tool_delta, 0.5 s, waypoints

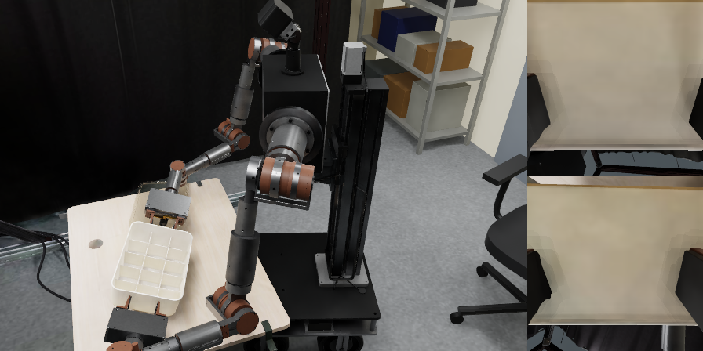R -338 1049 1213, -7 25 -97, 95 31 1, 69. L -332 1043 891, -9 25 97, -95 -30 -1, 71. Base. Camera 1153, 0 56 83, 100 0 0

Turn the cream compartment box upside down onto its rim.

R478498497507493470500 L479499493492494530501
